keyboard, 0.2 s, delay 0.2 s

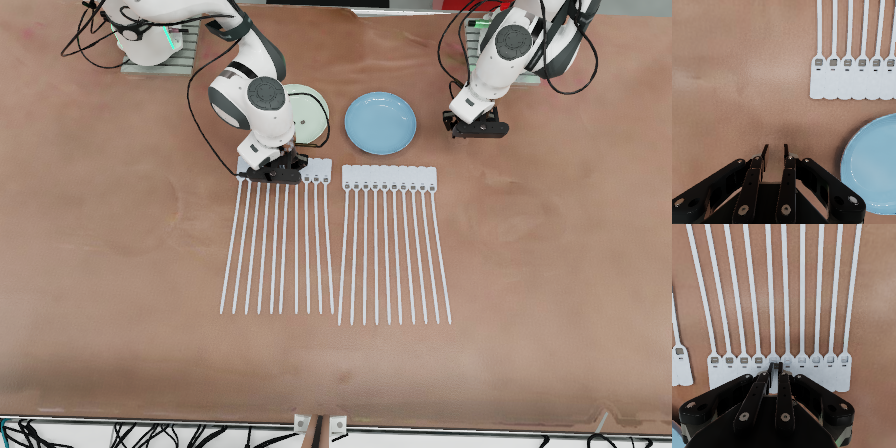R -122 1001 477, 0 100 2, -100 -1 6, 11. L 349 981 585, 0 100 1, -100 0 3, 27. Camera 1022, 1 95 31, 100 -1 0

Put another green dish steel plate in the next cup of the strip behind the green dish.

R> x1 L> x1
